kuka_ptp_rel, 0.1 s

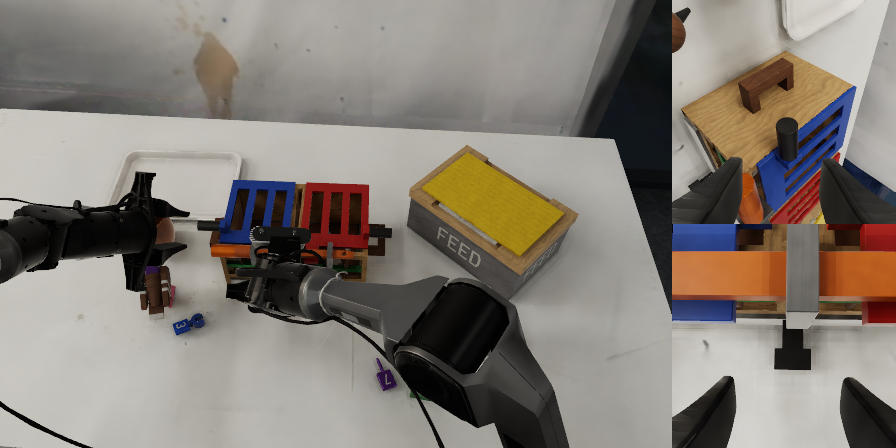R joints 50 118 -80 -32 42 76, 321 41 62, 47 4 -88, 3 -100 -2, 56. L joints -1 85 -43 -74 30 -15, 366 210 154, 61 -43 -66, 71 -5 70, 41. Camera -152 -69 821, 63 5 -77, 8 -100 0

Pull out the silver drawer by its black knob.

R: PTP_REL {A1 0.00, A2 0.07, A3 -0.15, A4 0.03, A5 0.20, A6 -0.12}
R: GRIP(56.0)
L: PTP_REL {A1 0.02, A2 0.70, A3 -0.19, A4 -1.06, A5 0.28, A6 0.06}
L: GRIP(40.1)
